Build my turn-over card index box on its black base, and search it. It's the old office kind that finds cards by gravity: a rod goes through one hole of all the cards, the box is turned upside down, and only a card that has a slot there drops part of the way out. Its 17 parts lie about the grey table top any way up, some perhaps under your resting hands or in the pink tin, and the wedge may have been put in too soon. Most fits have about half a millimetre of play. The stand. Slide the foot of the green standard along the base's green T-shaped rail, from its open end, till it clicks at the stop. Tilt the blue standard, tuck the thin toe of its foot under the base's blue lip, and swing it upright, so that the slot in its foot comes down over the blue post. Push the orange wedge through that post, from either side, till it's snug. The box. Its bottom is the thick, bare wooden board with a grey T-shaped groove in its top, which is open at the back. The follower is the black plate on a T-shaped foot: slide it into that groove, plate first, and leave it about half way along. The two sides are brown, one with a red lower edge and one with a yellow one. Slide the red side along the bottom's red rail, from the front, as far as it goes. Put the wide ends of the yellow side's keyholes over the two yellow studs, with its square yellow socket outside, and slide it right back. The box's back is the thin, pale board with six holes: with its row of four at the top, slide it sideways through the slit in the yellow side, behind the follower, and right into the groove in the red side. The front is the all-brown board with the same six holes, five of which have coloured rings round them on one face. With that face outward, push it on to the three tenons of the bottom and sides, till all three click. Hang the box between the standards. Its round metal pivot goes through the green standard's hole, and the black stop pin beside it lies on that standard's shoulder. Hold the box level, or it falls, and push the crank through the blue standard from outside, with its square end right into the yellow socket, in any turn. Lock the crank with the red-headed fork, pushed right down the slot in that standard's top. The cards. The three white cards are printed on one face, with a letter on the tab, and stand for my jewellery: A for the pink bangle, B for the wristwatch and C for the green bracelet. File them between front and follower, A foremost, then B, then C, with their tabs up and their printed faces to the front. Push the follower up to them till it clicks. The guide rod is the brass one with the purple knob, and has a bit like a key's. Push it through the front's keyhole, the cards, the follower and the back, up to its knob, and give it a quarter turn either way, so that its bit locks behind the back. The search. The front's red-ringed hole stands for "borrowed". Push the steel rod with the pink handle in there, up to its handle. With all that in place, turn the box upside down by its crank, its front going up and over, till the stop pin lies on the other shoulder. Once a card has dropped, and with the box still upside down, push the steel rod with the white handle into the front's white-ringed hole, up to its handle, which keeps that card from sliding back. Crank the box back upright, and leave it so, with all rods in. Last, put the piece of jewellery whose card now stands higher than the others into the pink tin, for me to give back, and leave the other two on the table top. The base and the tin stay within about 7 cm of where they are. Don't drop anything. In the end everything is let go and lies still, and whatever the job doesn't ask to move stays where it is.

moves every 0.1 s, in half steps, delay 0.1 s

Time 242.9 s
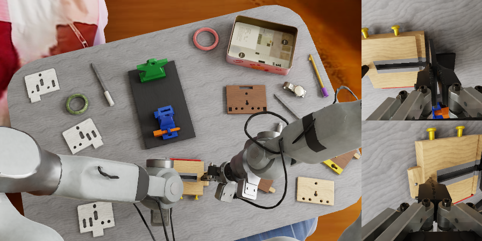C571 R512800309452588505413452510000e606665322 L486793307500597526400500503005e424654285

R514512499 L499500504
R514512499 L499500504
R514512499 L499500504
R514512499 L499498504
R514512499 L499498504
R514512499 L499498504
R514512499 L499500504
R514512499
R514512499
R514512499
R514512499
R514512499
R514512499
R514512499
R514512499 L508500499
R514512499 L516500499500502502496
R514512499 L521500498
R514512499 L518500499e495522503
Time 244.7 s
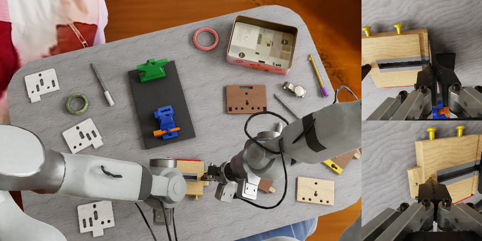C571 R512800309452588505413452510000e606665322 L488793308500596527400499504005e425655286

R514512499 L516500499e488526500
R514512499 L520500500
R514512499 L522500500
R514512499 L516500501
R515512497 L510500500e490522498
